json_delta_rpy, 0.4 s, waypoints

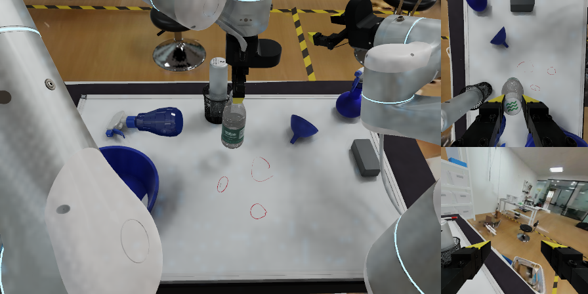R 944 -261 274, 76 55 -35, 63 -76 17, 87. L 725 -33 228, 2 1 -100, -100 0 -2, 30. Camera 69 33 813, 64 -2 -76, -2 -100 2

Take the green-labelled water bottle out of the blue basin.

{"left": {"position": {"x": 3.3, "y": -7.2, "z": -37.3}, "rotation": {"roll": -0.5, "pitch": 0.3, "yaw": 0.0}, "grip": 0.00}}
